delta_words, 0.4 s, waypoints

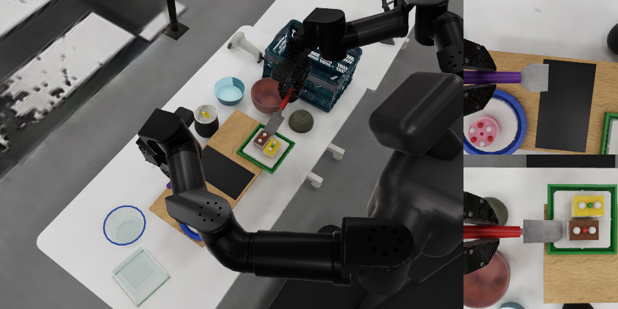R 186 1145 897, -8 99 -10, -82 -1 57, 17. L -164 1138 592, 11 99 5, 86 -7 -51, 18. Camera 1332, 0 86 51, 100 0 0

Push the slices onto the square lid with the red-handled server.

R right 7 up 10 away 7 cw 2 close 17 L right 7 down 2 away 3 tipaway 1 ccw 4 tipleft 1 close 18
